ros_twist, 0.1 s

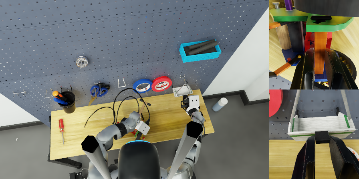R 410 -290 162, 92 11 -38, 12 -99 0, 18. L 282 9 76, 3 6 -100, -83 55 1, 13. Camera 6 17 1128, 43 -3 -90, -4 -100 1

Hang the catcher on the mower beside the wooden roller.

right_twist: {linear: {x: 0.004, y: 0.004, z: 0.022}, angular: {x: 0.03, y: -0.07, z: 0.03}}
right_gripper: {position: 0.006}
left_twist: {linear: {x: 0.011, y: -0.018, z: 0.011}, angular: {x: -0.05, y: -0.05, z: 0.03}}
left_gripper: {position: 0.000}
